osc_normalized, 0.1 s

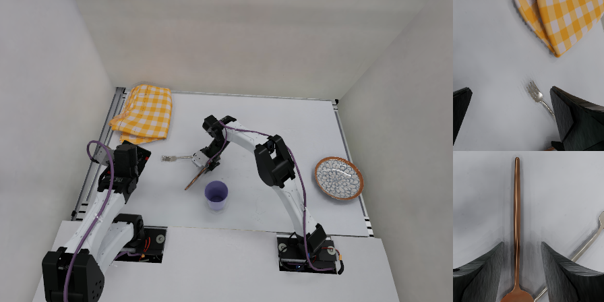R 289 102 29, -51 55 -66, 54 80 25, 43. L 258 343 112, 71 40 -58, 70 -46 54, 96. Camera -174 -11 914, 53 1 -85, 6 -100 2

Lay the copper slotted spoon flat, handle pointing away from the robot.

[-0.003, 0.001, -0.010, 0.004, 0.007, 0.000, 0.13, 0.000, 0.000, 0.000, 0.000, 0.000, 0.000, -1.00]
